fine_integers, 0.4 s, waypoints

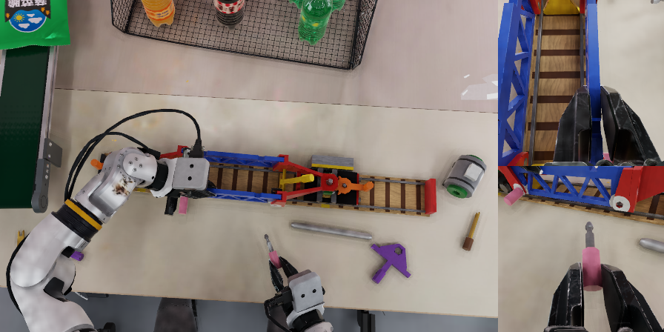R 177 -78 48, 79 43 -43, 39 -90 -19, 14. L 301 46 69, -5 -72 -69, -100 6 1, 8. Camera 139 -29 850, 26 1 -97, 3 -100 0
17734,-7785,4811,-23641,-3406,-14080,1362,30117,4554,6857,16851,-17875,7114,792

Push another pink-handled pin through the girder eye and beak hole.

21106,-7677,3973,-23439,2705,-13759,0,30039,4728,6661,16937,-17838,7028,0
